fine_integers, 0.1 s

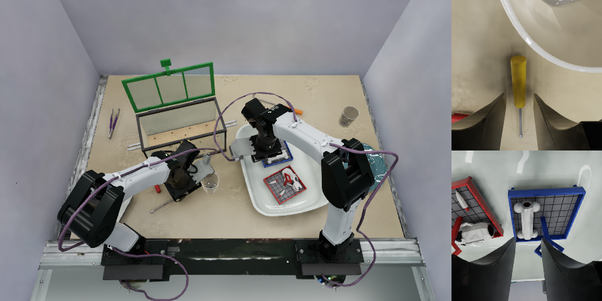R 316 -136 93, 8 3 -100, 95 29 8, 31. L 191 179 19, 9 -13 -99, -85 -53 0, 32. Camera -150 22 976, 47 0 -88, -1 -100 0
31635,-13615,9251,18470,24794,1062,3092,19117,17933,1936,26769,-14785,2182,3232

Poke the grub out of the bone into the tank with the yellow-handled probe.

31634,-13615,9251,18470,24794,1062,3212,19731,17457,1349,26635,-14866,2365,3306
